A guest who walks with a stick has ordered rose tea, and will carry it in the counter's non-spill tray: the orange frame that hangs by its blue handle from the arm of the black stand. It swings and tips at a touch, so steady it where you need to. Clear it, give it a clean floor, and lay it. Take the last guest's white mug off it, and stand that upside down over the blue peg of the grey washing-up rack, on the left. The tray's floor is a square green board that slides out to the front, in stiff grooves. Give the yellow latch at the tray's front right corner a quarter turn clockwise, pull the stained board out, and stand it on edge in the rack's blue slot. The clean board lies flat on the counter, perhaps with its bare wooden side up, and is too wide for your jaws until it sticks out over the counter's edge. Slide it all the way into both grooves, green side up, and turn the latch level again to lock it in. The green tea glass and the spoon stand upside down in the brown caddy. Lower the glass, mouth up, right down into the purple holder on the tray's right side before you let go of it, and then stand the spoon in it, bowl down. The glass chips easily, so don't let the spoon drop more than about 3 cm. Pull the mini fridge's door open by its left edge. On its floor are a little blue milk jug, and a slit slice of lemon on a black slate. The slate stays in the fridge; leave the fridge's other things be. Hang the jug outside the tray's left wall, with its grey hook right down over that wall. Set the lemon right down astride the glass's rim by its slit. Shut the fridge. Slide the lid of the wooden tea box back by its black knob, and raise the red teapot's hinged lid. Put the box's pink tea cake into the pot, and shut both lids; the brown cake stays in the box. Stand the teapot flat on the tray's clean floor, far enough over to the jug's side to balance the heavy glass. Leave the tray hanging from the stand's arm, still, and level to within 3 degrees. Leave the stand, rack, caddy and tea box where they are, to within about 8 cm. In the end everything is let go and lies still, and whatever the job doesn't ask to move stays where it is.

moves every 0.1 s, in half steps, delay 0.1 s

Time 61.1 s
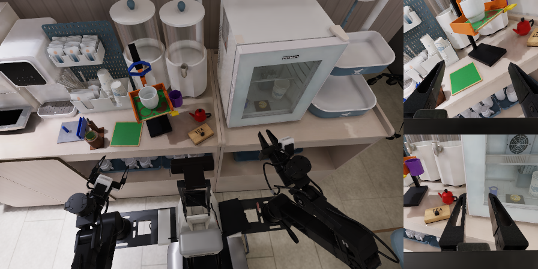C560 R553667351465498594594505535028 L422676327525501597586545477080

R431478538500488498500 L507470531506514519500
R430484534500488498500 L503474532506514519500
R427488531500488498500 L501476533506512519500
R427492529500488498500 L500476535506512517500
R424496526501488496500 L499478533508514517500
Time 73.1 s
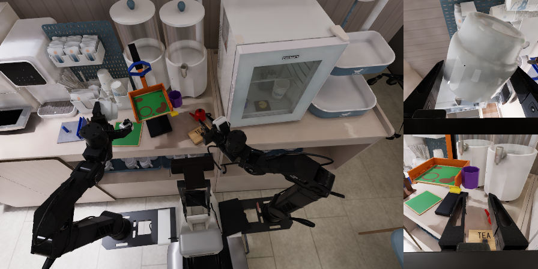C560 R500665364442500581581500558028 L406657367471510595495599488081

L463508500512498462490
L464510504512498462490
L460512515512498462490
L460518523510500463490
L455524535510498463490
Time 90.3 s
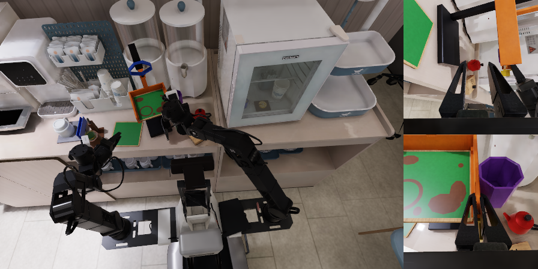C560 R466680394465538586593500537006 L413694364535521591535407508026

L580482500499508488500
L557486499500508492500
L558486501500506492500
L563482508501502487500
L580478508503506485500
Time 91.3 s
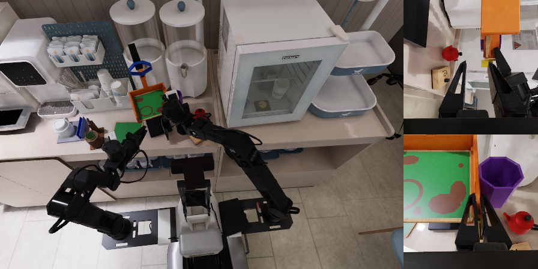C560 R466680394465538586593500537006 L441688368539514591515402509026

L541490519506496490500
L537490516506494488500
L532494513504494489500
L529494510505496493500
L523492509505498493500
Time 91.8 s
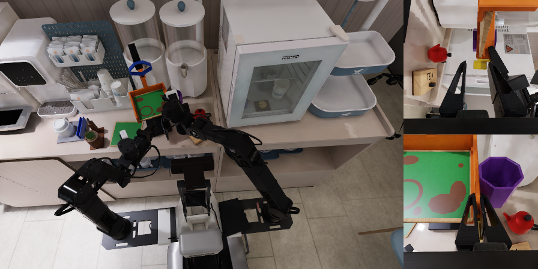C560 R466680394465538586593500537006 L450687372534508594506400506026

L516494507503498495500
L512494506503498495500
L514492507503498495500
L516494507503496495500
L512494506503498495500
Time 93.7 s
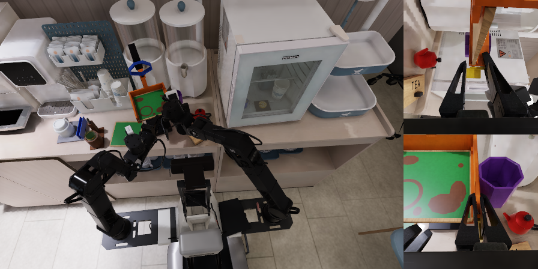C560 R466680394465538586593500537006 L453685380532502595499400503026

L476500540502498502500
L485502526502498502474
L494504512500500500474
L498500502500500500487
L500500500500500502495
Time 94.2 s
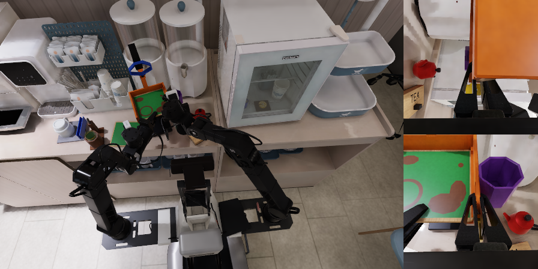C560 R466680394465538586593500537006 L449686386531502595499400502005

L500500500500500500495
L500500500500500500495
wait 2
L511500475
L521498448
L529498430
L531500427
L531498427
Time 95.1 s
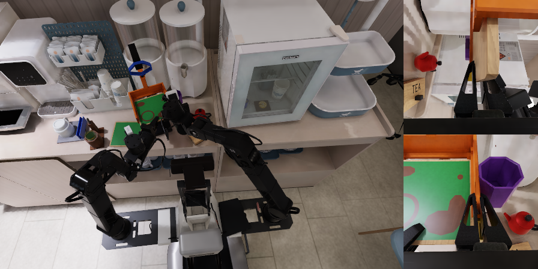C560 R466680394465538586593501538006 L452685378530502595500400502005

L531498427
L532498425
L533498427
L520498452
L517498459
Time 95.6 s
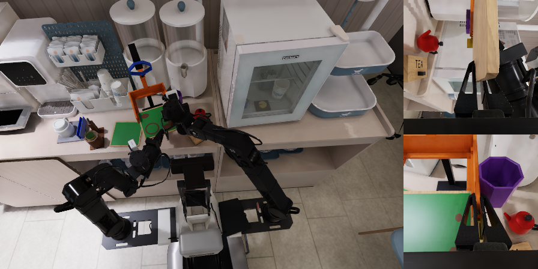C560 R466680394465538586593501538006 L459685362530502595500400502005

L517498457
L518498455
L512498471
L509498475
L509498475
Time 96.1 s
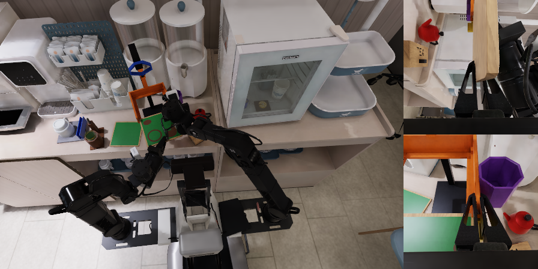C560 R466680394465538586593500537006 L462685355530502595500400502005

L509498475
L508498480
L504496483
L504496483
L504498483
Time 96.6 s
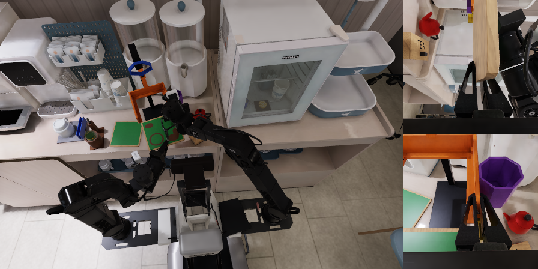C560 R466680394465538586593500537006 L465685350531502595500400502005

L503500487
L502498491
L501498494
L499498494
L497498497
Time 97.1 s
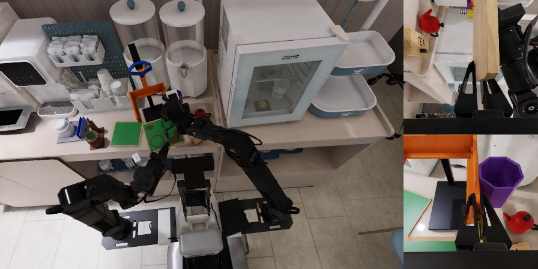C560 R466680394465538586593500537006 L465685348531502595500400502005

L497498497
L498498498
L498498498
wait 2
L498512498493500514495
L497526497484500528495
L494526493481500535495
L492518492483500533495
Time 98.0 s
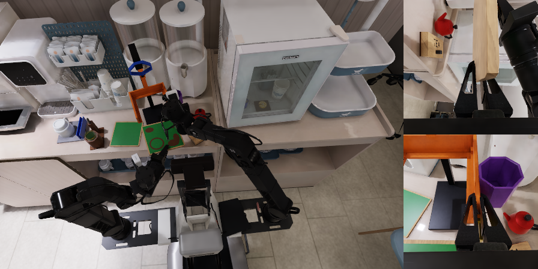C560 R466680394465538586593500537006 L464690347530514594513401510005

L485514487485500532495
L478512485485500532495
L468508478483500535495
L464506475483502535495
L454498471485502534495
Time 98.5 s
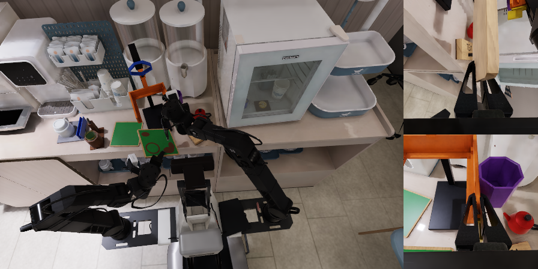C560 R466680394465538586593500537006 L458695343523537590542413525005

L446498469483502535495
L438494471483500535495
L435492474485500532495
L431492477485500532495
L427494478483500535495
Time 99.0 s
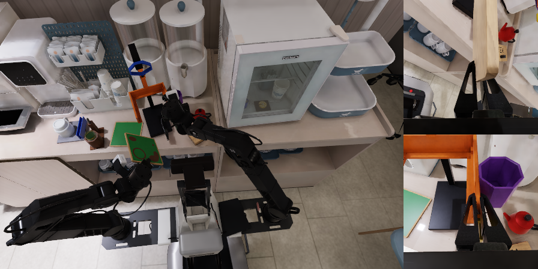C560 R466680394465538586593500537006 L444696335509555583567435536005

L456492487490500519495
L455492492490498519495
L440494489486500528495
L449492491490498521495
L448490496492498518495
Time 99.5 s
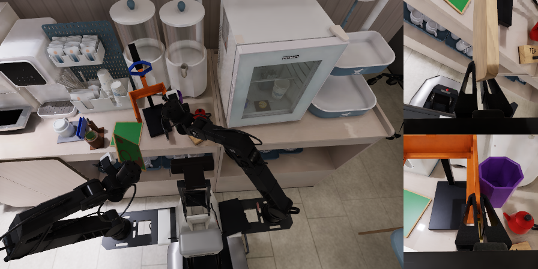C560 R466680394465538586593500537006 L430696331496565576580457541005

L436492496487500525495
L442492497490496519495
L440488499492496518495
L431488503489500525495
L433488503492496520495
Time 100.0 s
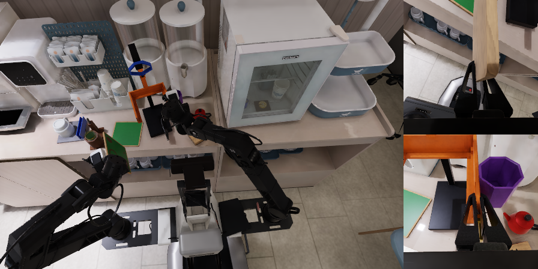C560 R466680394465538586593500537006 L417695331485570569588478541005

L433486503494496520495
L429480504495500524495
L428476506497496521495
L428474508499496521495
L425474511499500521495
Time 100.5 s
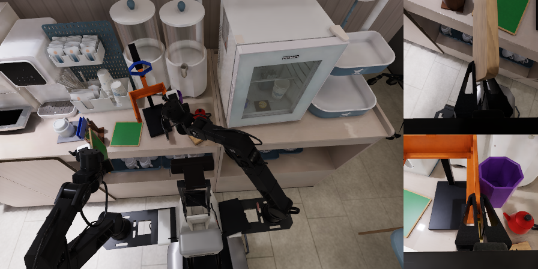C560 R466680394465538586593500537006 L400692331473570566592499540005

L421472512499500521495
L444482507499496513495
L448484516500498510495
L442482525499506513495
L425478531499504515495
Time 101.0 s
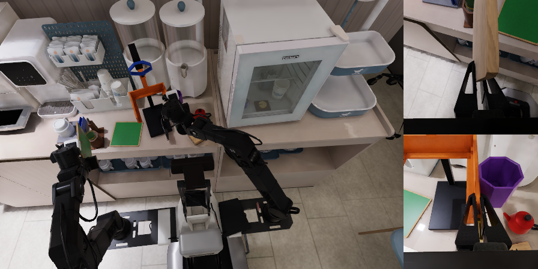C560 R466680394465538586593500537006 L386687334465566566593513535005

L449486520500500508495
L453490529501502504495
L452492542500508502495
L436490554501506504495
L457496535
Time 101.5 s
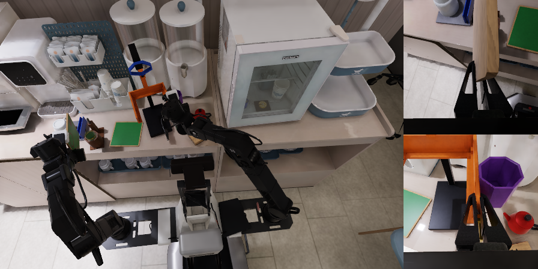C560 R466680394465538586593500537006 L374684342465564568593519530005

L464498541502504498495
L465502553501508496495
L454506568501510494495
L469508544501506496495
L469510544503504495495
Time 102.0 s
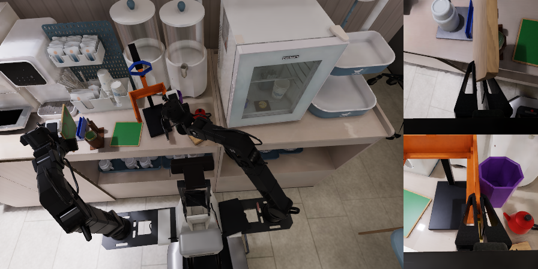C560 R466680394465538586593500537006 L365685353471565570595516525005

L469516552502506491495
L460526567502508489495
L473522543500504492495
L472522541503504493495
L470524550505508493495
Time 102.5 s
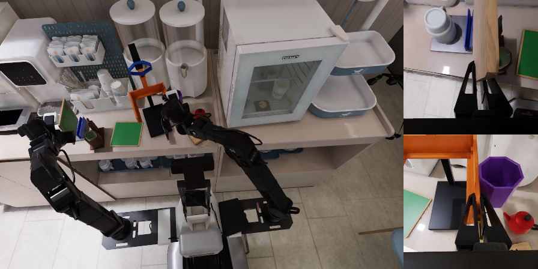C560 R466680394465538586593500537006 L359690364478566572597510520005

L464534557502508491495
L474532539498504492495
L478522532501504496495
L482516529505504497495
L481518527503502495495
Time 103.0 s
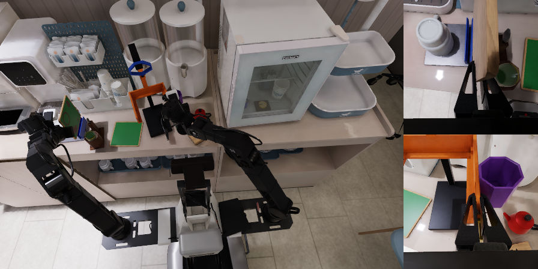C560 R466680394465538586593500537006 L353696374485565575599504516005

L485522522501502494495
L488514519
L489512515
L491508512502502498495
L491508514
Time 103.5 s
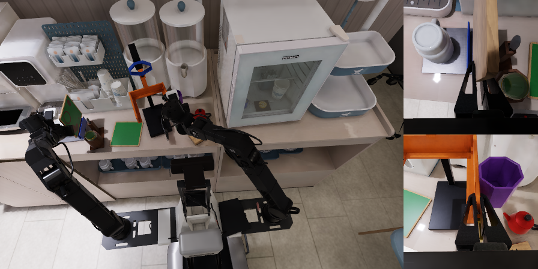C560 R466680394465538586593500537006 L351700378489565575599502514005

L489510513
L491512512500502498495
L494506510
L495500505
hold
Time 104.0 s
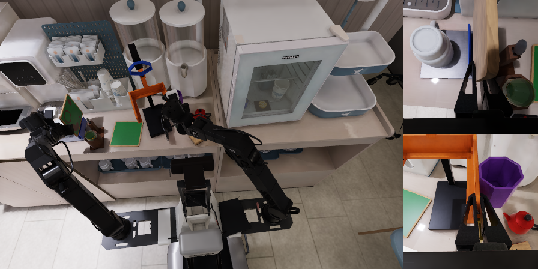C560 R466680394465538586593500537006 L349702381490565575599500513005

hold
hold
hold
hold
hold
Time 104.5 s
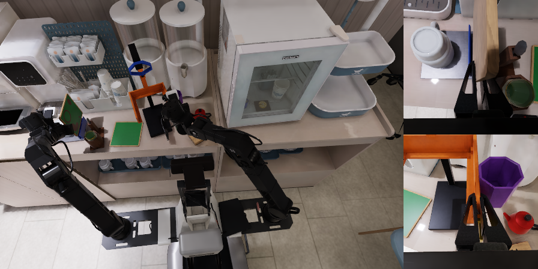C560 R466680394465538586593500537006 L349702381490565576599500513005

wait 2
L498506498
L497512497
L497514497502498500495
L500518498
L502520498
L502520498
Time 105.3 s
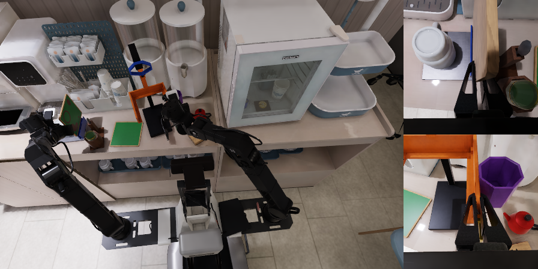C560 R466680394465538586593500537006 L348703381490563577599501513005

L502514498
L502514500
L500516500
L500518500
L502522498
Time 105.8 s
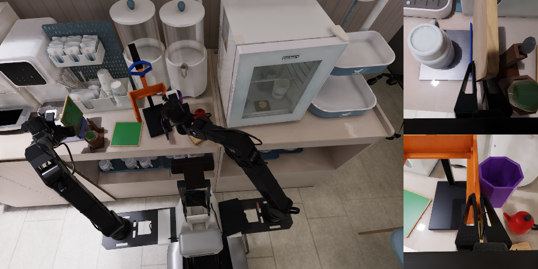C560 R466680394465538586593500537006 L348706381490563577599500512005

L502522498
L502522498
L502516498
L502514500
L502516500
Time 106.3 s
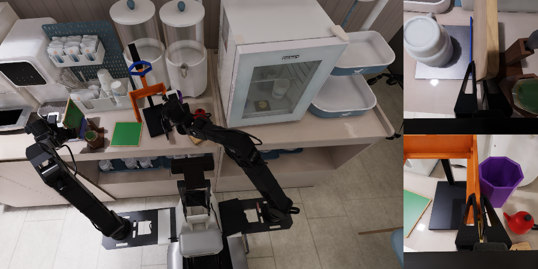C560 R466680394465538586593500537006 L348710381490563577599500512005

L502520500
L500514498
L500516498
L502516500
L502518500
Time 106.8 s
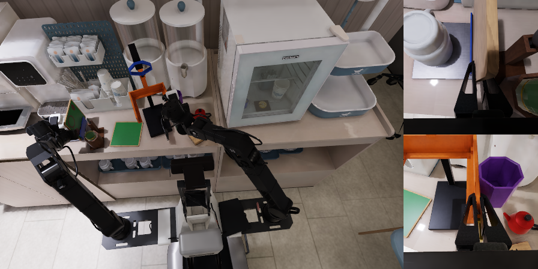C560 R466680394465538586593500537006 L348712381490563577599500512005

L502516498
L500510498
L500508498
L502508498
L502508498
L502508500
L502508498
L500508498
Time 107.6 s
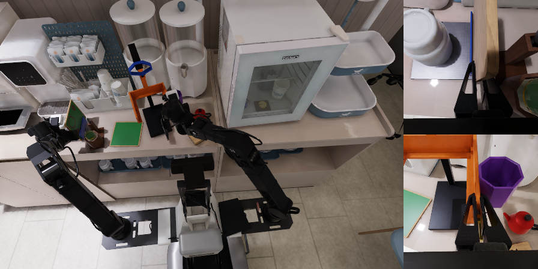C560 R466680394465538586593500537006 L348713381490563577599500512005

L500500500500500500495
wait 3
L500500500500500500525
L500500500500500500525
L502500500500500500519
hold
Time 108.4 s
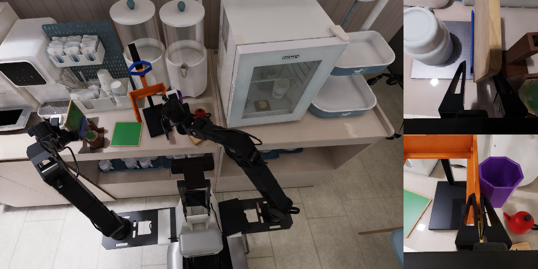C560 R466680394465538586593500537006 L348714381490563577599500513028

L502496500
L500496502
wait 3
L508468472498500498500
L516436443495498497500
L530428442493492495500
L543442455492490492500
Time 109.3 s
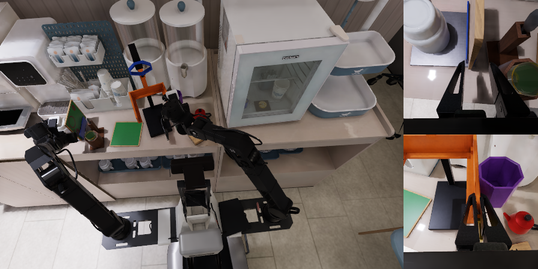C560 R466680394465538586593500537006 L351708374491566574599498514029

L556462465489492488500
L561470472485494487530
L567470481481496488530
L563472488483498489518
L553484519484506493500
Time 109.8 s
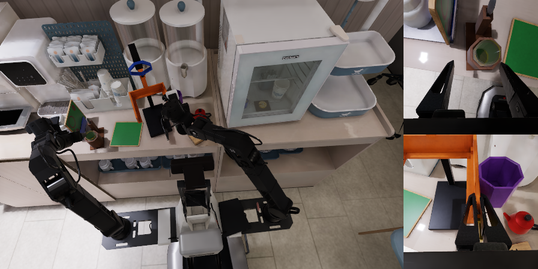C560 R466680394465538586593500537006 L365700367494576564597490521058

L548494547484514493500
L544502558484516493500
L540514557485514495500
L539518561485516497500
L539522561487516497500
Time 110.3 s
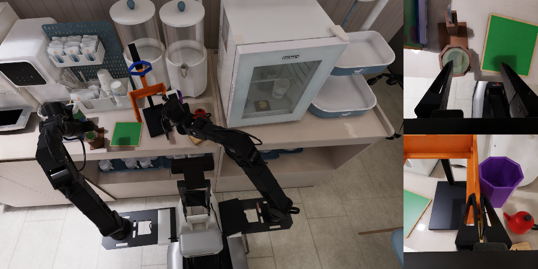C560 R466680394465538586593500537006 L377700376504584553598487513059

L539530561487514499500
L540532557488512503500
L540534557490510502500
L539536555493508504500
L537540553493506506500
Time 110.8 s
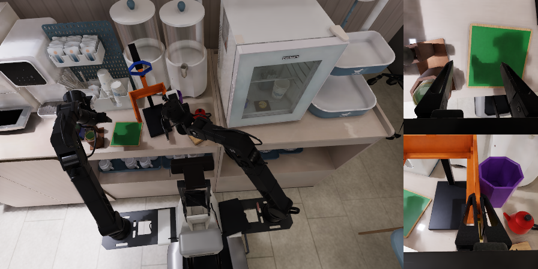C560 R466680394465538586593500537006 L386707390509589544599489504059

L538542551493506504500
L538546549493506506500
L535548547495504507500
L536544543495502507500
L525530529
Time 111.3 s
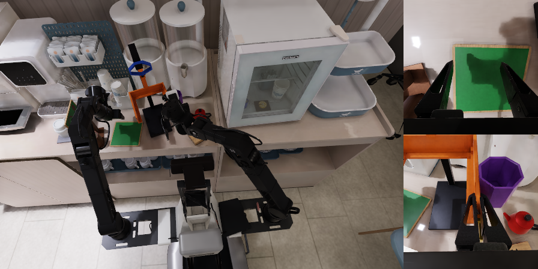C560 R466680394465538586593500537006 L395718401506592539600494500059

L520522524499502504500
L517522519
L519520520501500504500
L518522514
L513516513
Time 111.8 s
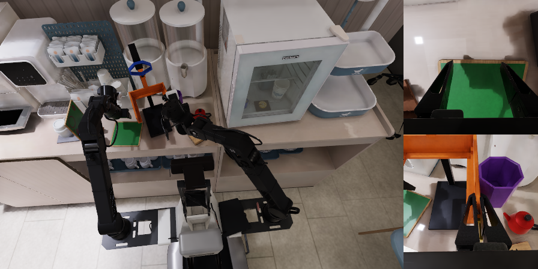C560 R466680394465538586593500537006 L400724406503593537600497500059

L509512512500500502500
L509510510
L509512510499500504500
L509512510
L509510510
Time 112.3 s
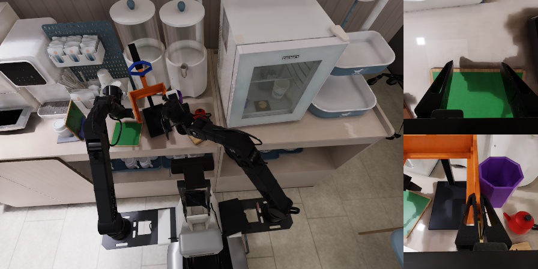C560 R466680394465538586593500537006 L403726408501593538600499499059

L505506503
hold
hold
hold
L499512496
L498522490500502500500
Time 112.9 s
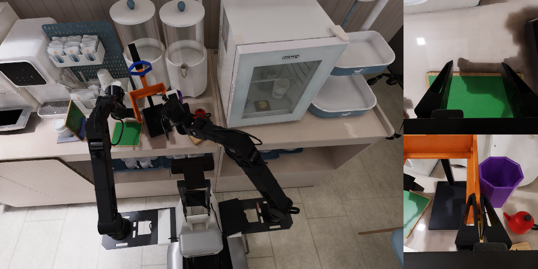C560 R466680394465538586593500537006 L404727409501593538600500499059

L499528488
L498524492
L499512480498500500500
L501508461494500501500
L502508446490500500500
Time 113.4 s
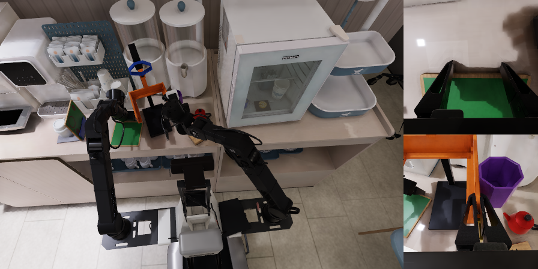C560 R466680394465538586593500537006 L404731407501592539600500499059

L502506444487500499500
L502506446490500500500
L502506446490500500500
L502506444488500501500
L502506446488500501500
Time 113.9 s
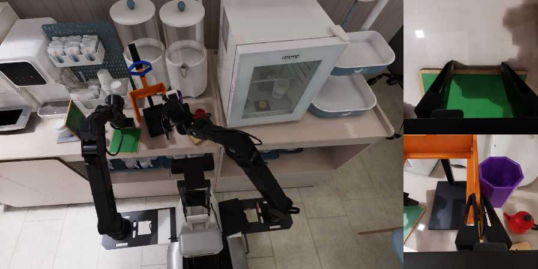C560 R466680394465538586593500537006 L404731396500595533600500499059

L500484463492504500500
L496460481495508497500
L484460475501522494500
L474464465506532492500
L470478447506534492482
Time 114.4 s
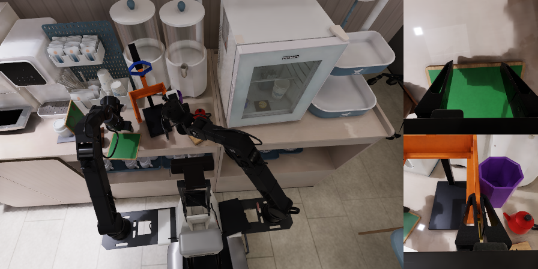C560 R466680394465538586593500537006 L403726388506596528599498487059

L474486440505536493482
L480488441508534492489
L483486442513532493500
L485488442515532494500
L487490442518532496500
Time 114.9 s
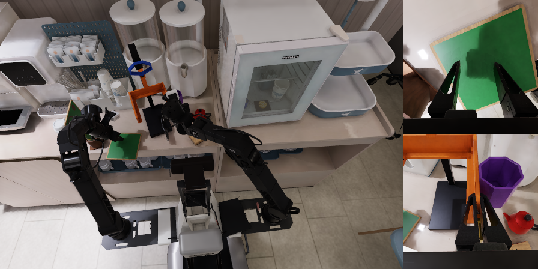C560 R466680394465538586593500537006 L399722375521592532589495455041

L488494445520532497500
L488496447522530497500
L487500452524528499500
L487502452525526501500
L487506454525526502500
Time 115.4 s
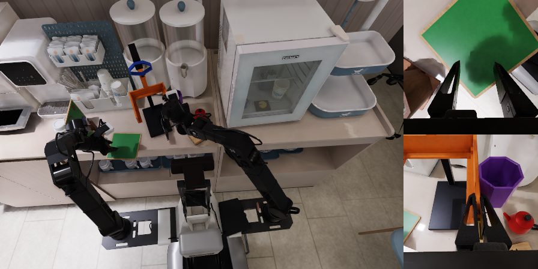C560 R466680394465538586593500537006 L396721363533585541571506430041

L486508458527524502500
L490512463528520506500
L492512465529518510500
L495512468531520511500
L494512473531518511500
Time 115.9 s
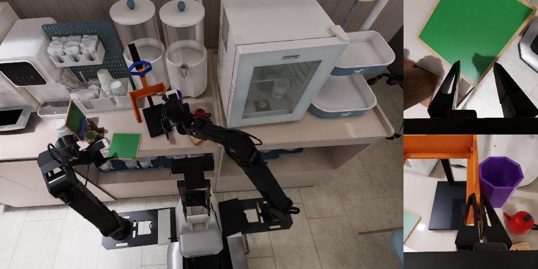C560 R466680394465538586593500537006 L394723355539575554553530421041

L497514478530518514500
L498514484528518516500
L499514488529516518500
L500514492529516518500
L503516493529516518500
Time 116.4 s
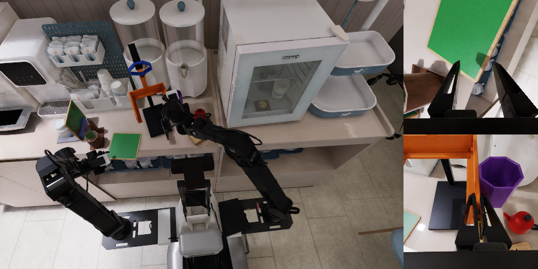C560 R466680394465538586593500537006 L393725352539564566533558425041

L503516497529516520500
L507516494527516520500
L508512492525516521500
L510508491525514521500
L512504491526514523500
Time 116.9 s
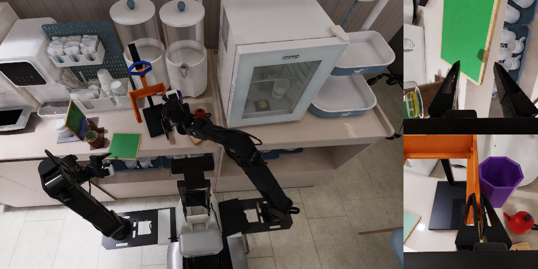C560 R466680394465538586593500537006 L394727352538553576509580440041

L508504492515510513500
L505504493
hold
hold
hold
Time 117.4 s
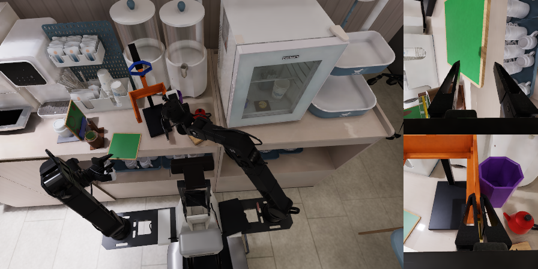C560 R466680394465538586593500537006 L395728351538549578499585447041

L507512515
L513522530
L521530538500504498500
L521532538
L514522524498504500488
L508510506498502500488
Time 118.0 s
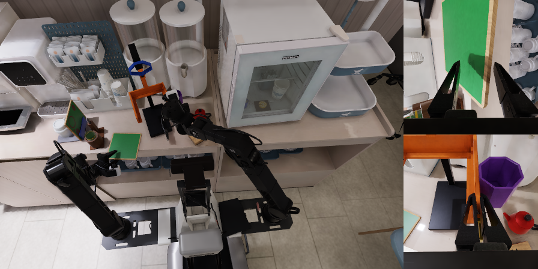C560 R466680394465538586593500537006 L398733358539548578499586448039

L502500502500500500493
hold
hold
hold
L500488500500500500491
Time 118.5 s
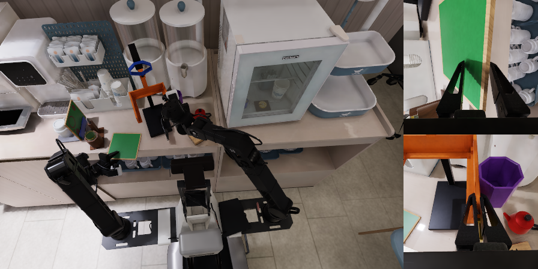C560 R466680394465538586593500537006 L398733358540548578498585448030

L500476502500500500491
L498466502500500500494
L497464505
L496462509502500502493
L497462513502500502494
